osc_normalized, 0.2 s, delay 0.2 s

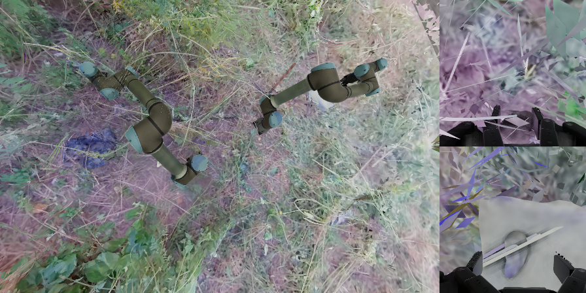R -8 -1007 289, 0 0 -100, -41 91 0, 88. L 722 629 70, 1 0 -100, -50 -87 -1, 42. Camera 64 443 1243, -3 -26 -97, -48 -84 24

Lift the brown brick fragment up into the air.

[0.000, 0.000, 0.000, 0.000, 0.000, 0.000, -1.00, 0.098, -0.302, 0.077, -0.004, -0.033, -0.351, 0.94]
